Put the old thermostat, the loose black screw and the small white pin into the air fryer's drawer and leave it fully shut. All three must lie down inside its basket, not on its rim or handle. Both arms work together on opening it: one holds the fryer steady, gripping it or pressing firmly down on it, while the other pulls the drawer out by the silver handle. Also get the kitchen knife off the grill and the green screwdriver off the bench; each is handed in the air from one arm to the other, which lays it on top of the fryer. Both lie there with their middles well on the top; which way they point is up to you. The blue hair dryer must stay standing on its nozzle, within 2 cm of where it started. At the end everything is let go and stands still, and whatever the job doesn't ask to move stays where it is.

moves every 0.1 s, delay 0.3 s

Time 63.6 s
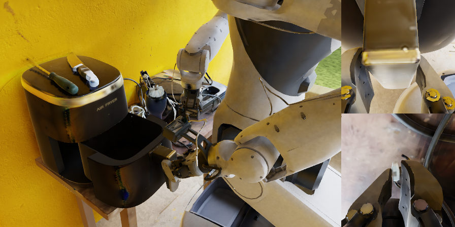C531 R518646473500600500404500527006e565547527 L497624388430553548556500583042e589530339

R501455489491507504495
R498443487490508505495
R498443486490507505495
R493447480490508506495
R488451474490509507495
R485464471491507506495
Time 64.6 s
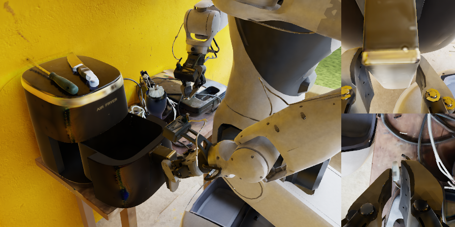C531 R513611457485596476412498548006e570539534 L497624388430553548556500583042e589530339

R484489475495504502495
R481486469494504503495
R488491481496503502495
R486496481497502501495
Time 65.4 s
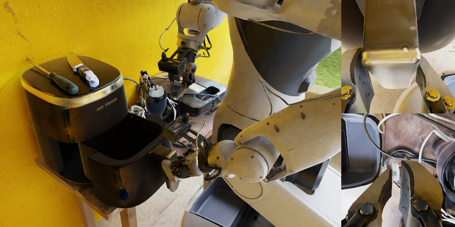C531 R501603439476592467417498556006e559542525 L497624388430553548556500583042e589530339

R478500477498502501495
R475500471
R484500482
R484500483499501501495
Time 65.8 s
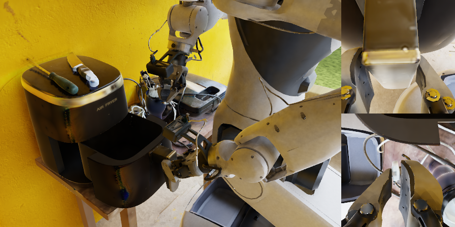C531 R493603430475590465418499558006e553543518 L497624388430553548556500583042e589530339

R478501477498502501495
R475501472
R483500483
R484507484499501500495e495509480
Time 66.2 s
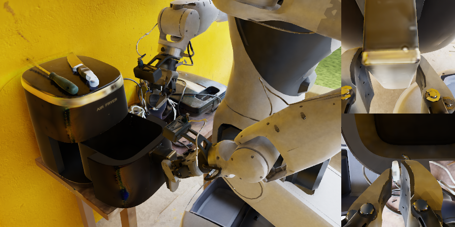C531 R484603420473589464419499559006e547544508 L497624388430553548556500583042e589530339

R481515480498501501495e494513473
R481519475
R485526484
R491534491
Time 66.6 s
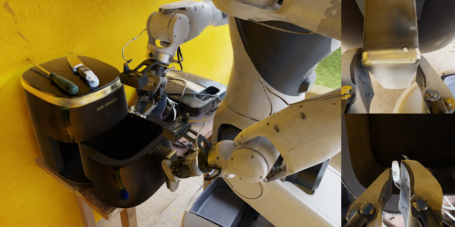C531 R477605413472588463420500560006e544546499 L497624388430553548556500583042e589530339

R494538495
R497524495
R498524496e505515486
R496530495e506518482
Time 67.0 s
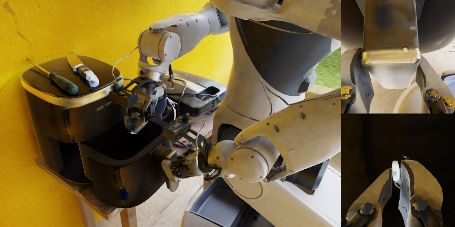C531 R472617408471588462420500560006e543550490 L497624388430553548556500583042e589530339

R498535493
R498524496
R498520498
R497518497
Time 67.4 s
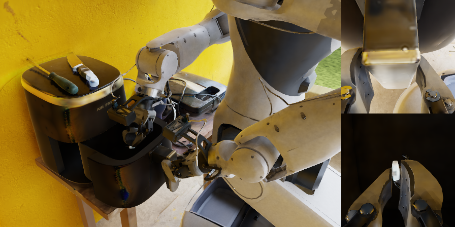C531 R471628407471588462420500560006e544555484 L497624388430553548556500583042e589530339

R499518497
R499515498
R499512498
R499509498e504507491
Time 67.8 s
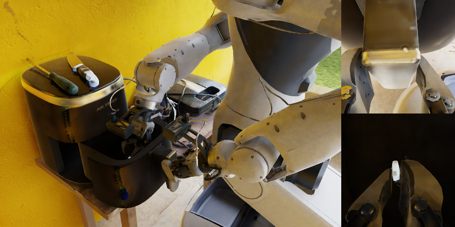C531 R470636406472588462420500560006e545557479 L497624388430553548556500583042e589530339

R499508498e504507492
R500507497
R499506498
R499506498
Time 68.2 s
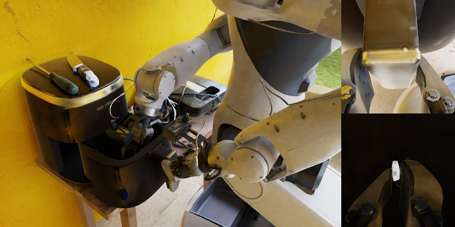C531 R469640406472588463420500560006e546559475 L497624388430553548556500583042e589530339

R500505498
R500502499500501500517
R500500499500501500517
R500500499500500500513
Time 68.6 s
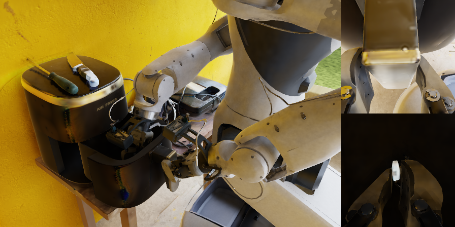C531 R469642405472588462420500560006e546560473 L497624388430553548556500583042e589530339

hold
hold
hold
hold
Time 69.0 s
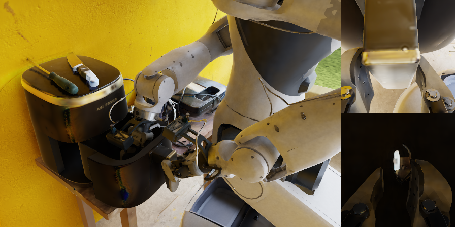C531 R469642406472588463421500561022e546560473 L497624388430553548556500583042e589530339

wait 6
R499491499
R499483498
R498469501
R500460504
R503452506
R506448507e501497527
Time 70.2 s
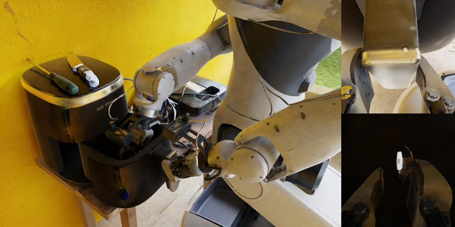C531 R470636405472589463420501561022e546559476 L497624388430553548556500583042e589530339

R509447511e503498527
R510446511
R515459516
R518472521
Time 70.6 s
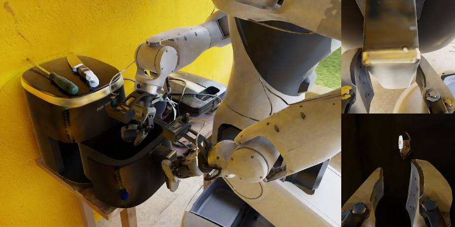C531 R473617408472589463421500561022e546557487 L497624388430553548556500583042e589530339

R519481523501499500500
R520487523
R522493525
R525498528500499500500e515495534
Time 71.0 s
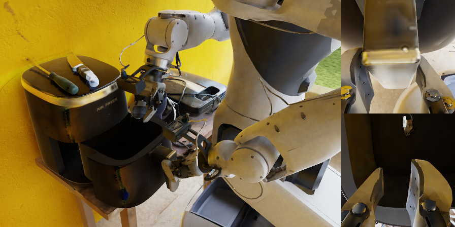C531 R480605416473589463420500560022e548556498 L497624388430553548556500583042e589530339

R525498527501498500500e515491534
R524498529
R524499527
R524503527501498499500
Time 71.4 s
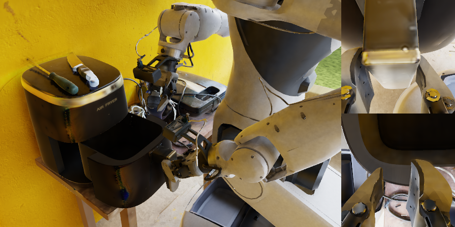C531 R490603426473589463419500559022e555555510 L497624388430553548556500583042e589530339

R524506527502496499500e519491526
R523507527502496499500e520489526
R521512528502495499500
R519517527502494499500
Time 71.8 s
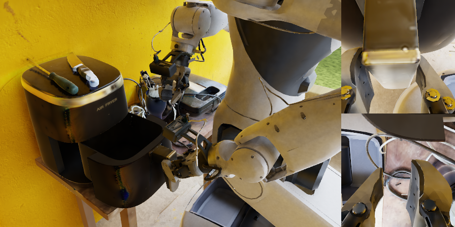C531 R500604436475590463417500556022e562554521 L497624388430553548556500583042e589530339

R518520526503494499500
R517522524503493499500
R517524523503493499500
R516524523503493499500
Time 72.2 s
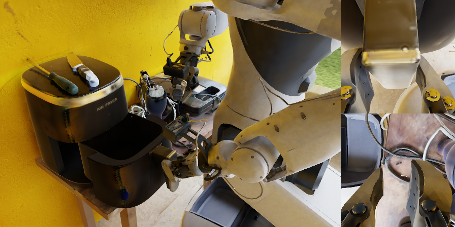C531 R508610447480591464413500549022e571552529 L497624388430553548556500583042e589530339

R512529517502494498500
R506534512502495498500
R505535510502495499500
R502535505502496499505
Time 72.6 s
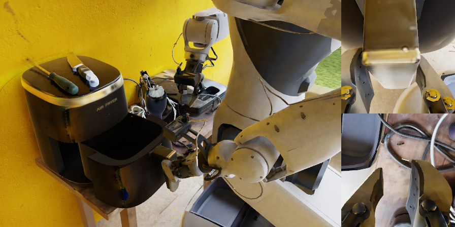C531 R513620455485592465408499539022e576552532 L497624388430553548556500583042e589530339

R500536501502496498505
R499534499501496499500
R499522501e500512492
R500518499e501511492
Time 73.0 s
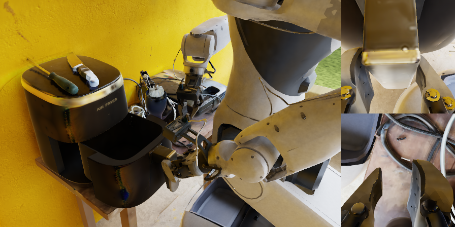C531 R514635457488593466405500532026e577556530 L497624388430553548556500583042e589530339

R497516496
R498515496
R499513497501499499500
R499511498
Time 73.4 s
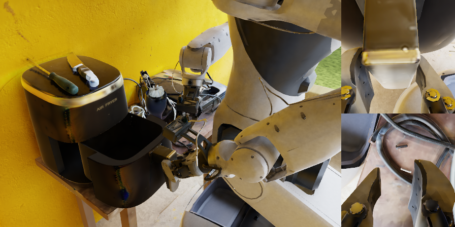C531 R513643456489594466405500531026e576560527 L497624388430553548556500583042e589530339

R499509498
R500508499
R499507499
R499507499
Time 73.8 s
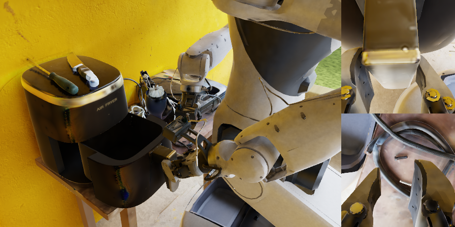C531 R513648454490594467405501530026e574562524 L497624388430553548556500583042e589530339

R499507499
R500504499
hold
hold
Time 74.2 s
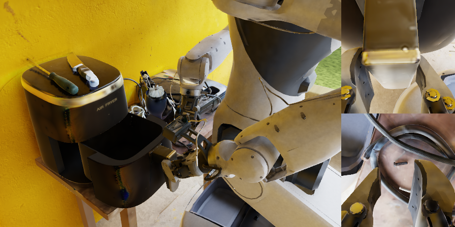C531 R513651454490594467405501530026e574563523 L497624388430553548556500583042e589530339

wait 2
R499501500500494501496
R499502498500488501500
R498504500501491500500
R498506501501495500500
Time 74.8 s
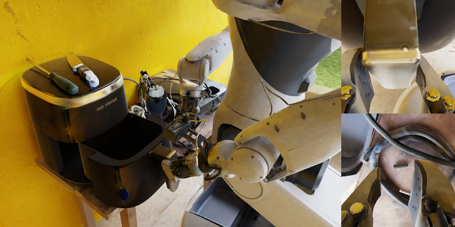C531 R513651453492594466403500524024e573563522 L497624388430553548556500583042e589530339

R499506501500497500500
R497503500
R494501499
R495500499
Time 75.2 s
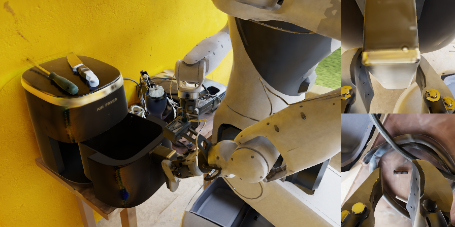C531 R512653453494594466401500516023e571563521 L497624388430553548556500583042e589530339

R498501500
R499502500
R499502500
R499502500
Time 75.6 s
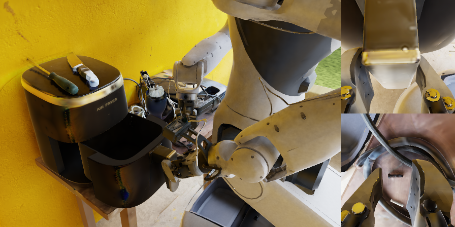C531 R511654453495594466401500516023e570563520 L497624388430553548556500583042e589530339

R500503500
R500503501
R500503501
R500503501
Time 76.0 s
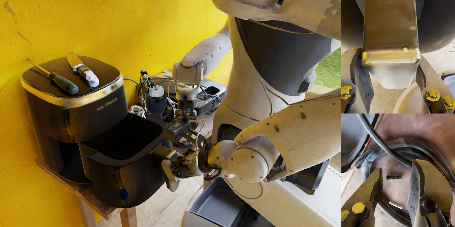C531 R511654452494594466401500516023e570563520 L497624388430553548556500583042e589530339

R500500500
R500500500
hold
hold
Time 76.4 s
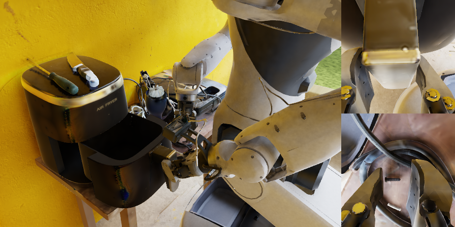C531 R511654452494594466401500516022e569563520 L497624388430553548556500583042e589530339

R500501500
R500502500
R500502500499500500478
R501502501500500500478
R502502501500500500488
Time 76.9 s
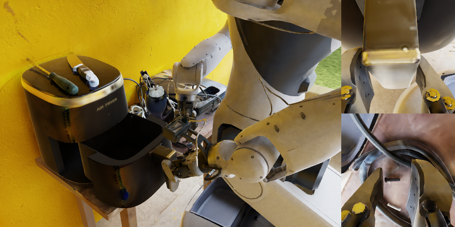C531 R510654452494594466401500516022e569563519 L497624388430553548556500583042e589530339

R502502501500500500488
R502502501500500500488
R502502501
R502502501
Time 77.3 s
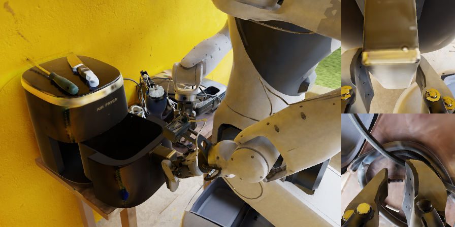C531 R510655452494593465401500516013e569563520 L497624388430553548556500583042e589530339

R502502501
R502502501
R504494502
R506486504
R503476507
R499471511
R498481508
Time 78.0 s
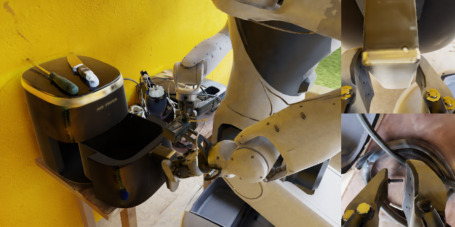C531 R512651453495594465401501516013e571562522 L497624388430553548556500583042e589530339

R498493503
hold
hold
hold
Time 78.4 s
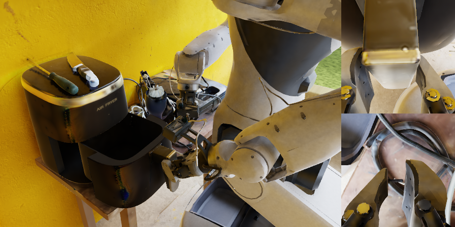C531 R512646455494594465401500516013e572559526 L497624388430553548556500583042e589530339

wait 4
R502476502499505500490
R506452503498510501490
R504440502497510503490
R505441501497510502490
R496443492497512502490e508494508
R489446483497513503490e497498500
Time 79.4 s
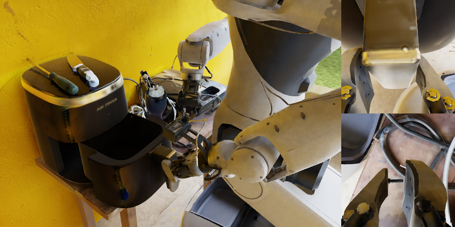C531 R515628456489593464405500530013e576555530 L497624388430553548556500583042e589530339

R479455469495513503490
R472464462496512503490
R472478465497508502490
R475488470498505501490
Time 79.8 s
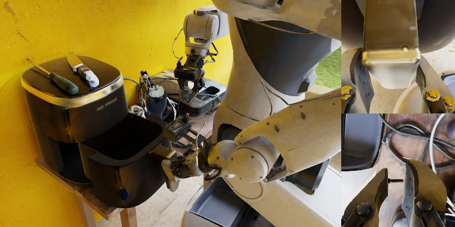C531 R510609450480591463412500547013e575553531 L497624388430553548556500583042e589530339

R476493473499505500490
R484495481e480492487
R483499482e480491487
R477502479501502501490
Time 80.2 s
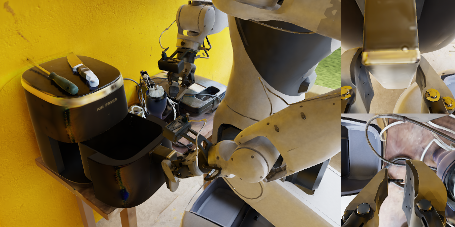C531 R500603437475589463417500556013e564553523 L497624388430553548556500583042e589530339

R475502473
R484502482
R484502482500501500490
R479503477499502500490
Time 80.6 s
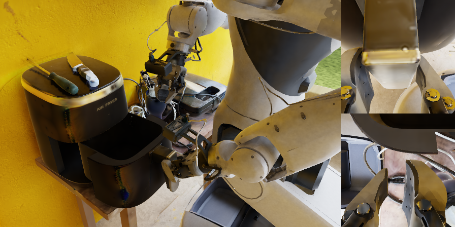C531 R492602429473589463418499558013e555551515 L497624388430553548556500583042e589530339

R475502472
R483502482e486493480
R485508483500501500490
R481515480
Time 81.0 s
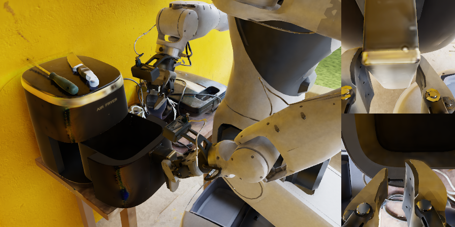C531 R483602420473588462419500559013e549550506 L497624388430553548556500583042e589530339

R479518475500502500490
R487512485
R494520491
R495531492
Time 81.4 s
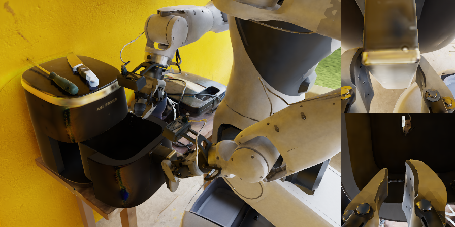C531 R475607411471588462421500561013e545550496 L497624388430553548556500583042e589530339

R497538490
R498526494
R499526494e504513485
R498531493e506516481
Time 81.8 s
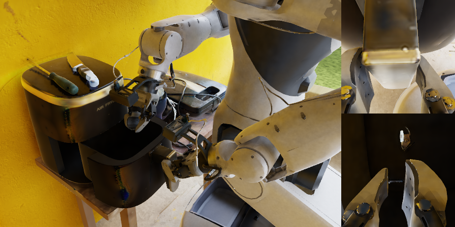C531 R473616408471588462421500561013e544553490 L497624388430553548556500583042e589530339

R500535491
R500526494
R500522496
R499520496
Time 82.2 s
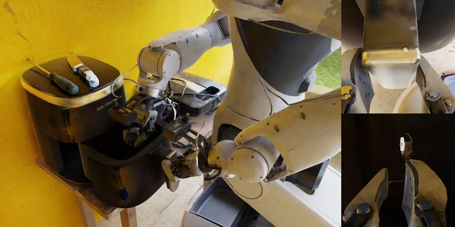C531 R472628406471588462421500561013e545557484 L497624388430553548556500583042e589530339

R500519496
R500516497
R500513497
R500510498
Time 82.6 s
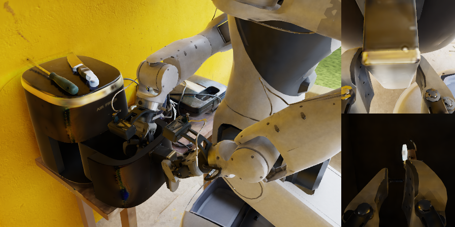C531 R471636404471588462421500561013e546560478 L497624388430553548556500583042e589530339

R501508498e504506491
R501508498e504506491
R501507495
R499507496
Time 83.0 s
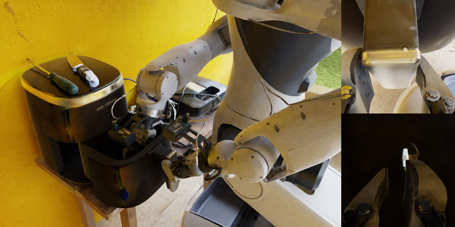C531 R471640404471588463421500561013e547561475 L497624388430553548556500583042e589530339

R500505498
R501503499501499500514
R501501499501499500510
R500501499500500500507
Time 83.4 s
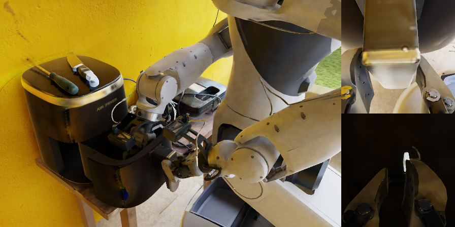C531 R471642403471588463421501561013e548562473 L497624388430553548556500583042e589530339

hold
hold
hold
hold
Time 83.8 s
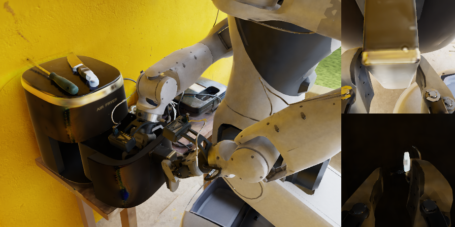C531 R471642404472588463421500561023e548562473 L497624388430553548556500583042e589530339

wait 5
R499491499
R498483499
R498467501
R500458505
R502449507
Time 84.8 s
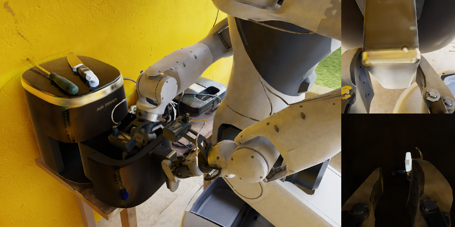C531 R471639403472589463421500561023e547561475 L497624388430553548556500583042e589530339

R504446511
R506445515e501496527
R508445517e502495526
R513460520499500501500
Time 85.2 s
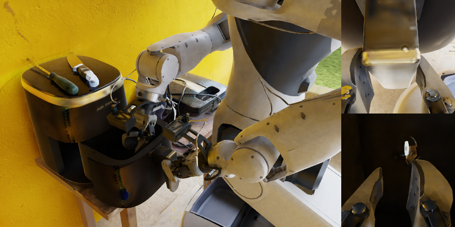C531 R473619407472589464421500561023e546558485 L497624388430553548556500583042e589530339

R518475524
R521484526501499500500
R522488525
R523493526500499500500
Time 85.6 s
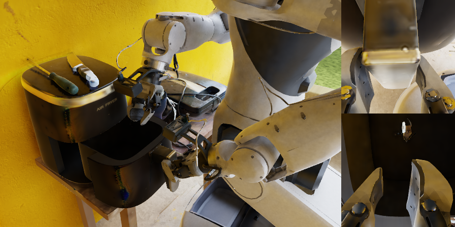C531 R479606414472589464421500561023e548557495 L497624388430553548556500583042e589530339

R525498527e514492535
R516498517e506487525
R515499519502498500500
R522499523502497499500
